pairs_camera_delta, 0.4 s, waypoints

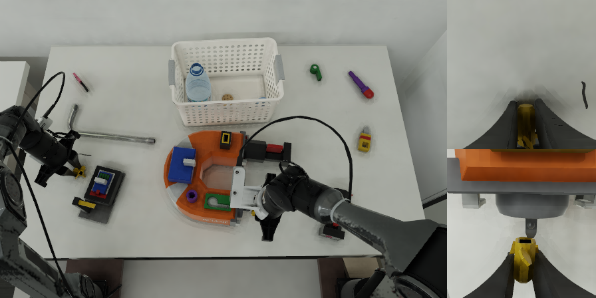R 92 149 821, -10 36 93, 13 -92 37, 13. L -371 53 886, 19 47 86, 45 -82 35, 13. Camera 856, 1 -39 -92

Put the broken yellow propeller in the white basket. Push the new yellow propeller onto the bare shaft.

R: position x=+1 y=-4 z=-3 rotation rx=+0.4 ry=-0.1 rz=+0.8 grip=-13 | L: position x=+0 y=-1 z=+0 rotation rx=+0.4 ry=+0.2 rz=+0.8 grip=-12
